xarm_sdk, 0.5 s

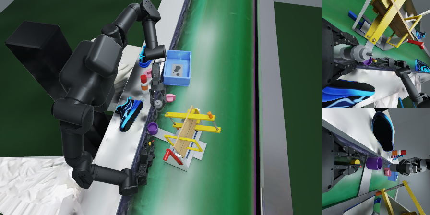R 257 -92 -12, -13 92 -38, 99 14 0, 23. L 265 113 133, 21 -65 -73, -97 -24 -7, 53. Camera 441 -513 1197, -13 50 -86, 97 24 -1
right.set_servo_cartesian([257.0, -92.2, -11.5, -179.7, -67.6, 97.5])
right.set_gripper_position(179)
left.set_servo_cartesian([264.7, 113.0, 133.4, -174.9, -43.1, -79.6])
left.set_gripper_position(420)

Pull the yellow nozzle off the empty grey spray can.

right.set_servo_cartesian([258.3, -91.1, -11.6, -180.5, -67.9, 98.5])
right.set_gripper_position(0)
left.set_servo_cartesian([275.4, 170.5, 139.7, -173.9, -37.8, -83.8])
left.set_gripper_position(96)
